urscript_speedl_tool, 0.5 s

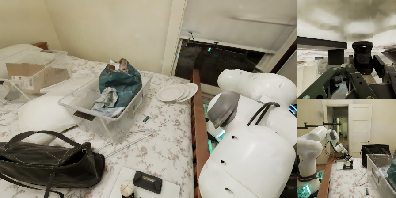R -39 633 125, -21 52 83, -97 1 -25, 37. Camera 692, 5 64 77, 100 -7 0

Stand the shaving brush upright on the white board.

speedl(in_tool([0.000, -0.002, 0.001, 0.00, 0.00, 0.00]), a=5)
rq_move(254)
